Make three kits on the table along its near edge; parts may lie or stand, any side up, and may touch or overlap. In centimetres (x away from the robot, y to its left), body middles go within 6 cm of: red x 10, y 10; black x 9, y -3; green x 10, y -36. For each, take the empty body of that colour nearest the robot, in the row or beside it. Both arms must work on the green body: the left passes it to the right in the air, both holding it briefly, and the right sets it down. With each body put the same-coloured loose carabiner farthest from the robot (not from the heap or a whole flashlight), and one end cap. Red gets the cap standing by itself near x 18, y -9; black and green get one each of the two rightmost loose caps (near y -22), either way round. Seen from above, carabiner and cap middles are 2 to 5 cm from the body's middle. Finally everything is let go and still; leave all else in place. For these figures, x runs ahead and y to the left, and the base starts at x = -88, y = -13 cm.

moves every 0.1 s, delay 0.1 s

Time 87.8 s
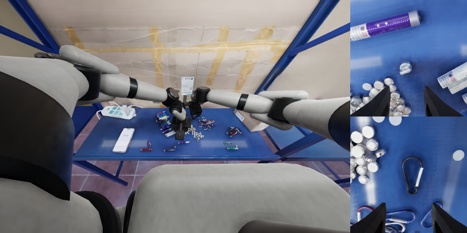C547 R531626365500600499495501600042e583551301 L508626334501600500401501515031e448524298

R483509501 L500510494500501501500
R487512500 L500512493
R496514499 L499512496
R500514498 L498511498
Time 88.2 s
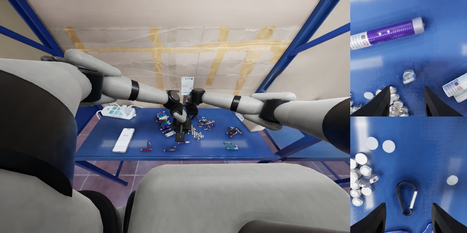C547 R526631366500600500495500600042e579554302 L509629332501600500401501516031e448526298

R500511499 L498510499
R499508499 L499509498
R498505499 L499508498
R498504499 L498507498
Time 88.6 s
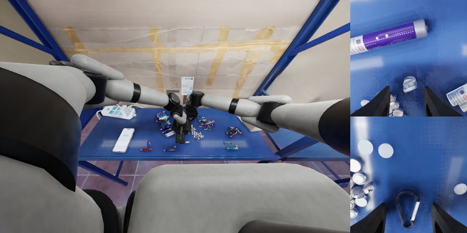C547 R526634366500600500495500600042e578556302 L509632332501600500401501516031e449528299

R498504499 L497504498
R499504499 L498503498
R499503499499500500471 L498502498500500500476
R500503499499500500471 L498502498499500500476
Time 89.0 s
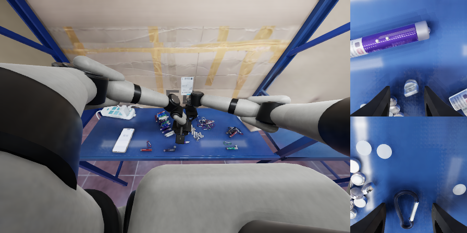C547 R526634366500600500495500600030e578556302 L509633333501600500401501516020e449528299

R500504498499501500484 L497502498499500501487
R501501497500501500494 L498502498
R501501497499500500494 L498502499
R500501497499500500494 L498501498
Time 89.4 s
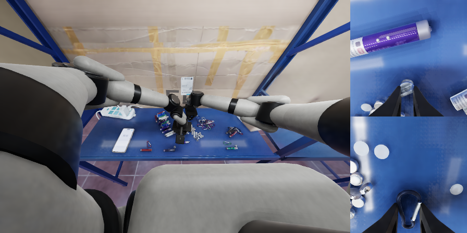C547 R525634367499600500495500600020e578556302 L509633333501600500401501516011e449528299

R501487497499501500504 L498489498500500500504
R501474497 L498476498
R502469498 L498470500500500501490
R503472499 L495472504
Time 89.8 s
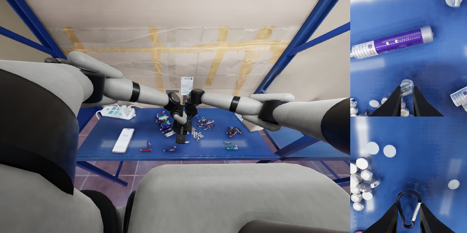C547 R524626367499600501494499600020e579553303 L509628331501600500401501516011e448525298

R503486497 L498482503500500500504
R503496497 L499491501
R503501496 L499495501
R503501496 L499496501500500500490
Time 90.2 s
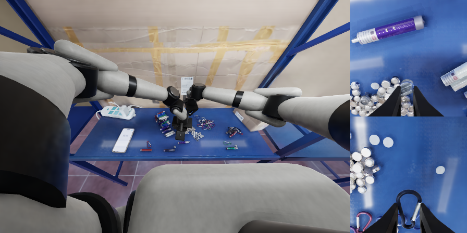C547 R524622367499600502494498600020e580550303 L509624332500600500401501516011e448522297

R503501496 L499496501
R502500497 L499496501500500500504
R501500498 L500497501
hold
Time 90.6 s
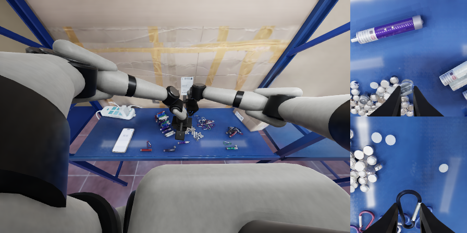C547 R525622366499600500496500600020e580550303 L508623332501600500401501516011e447522297

L500499500500500500490
hold
L486497496500500500504
L472496491
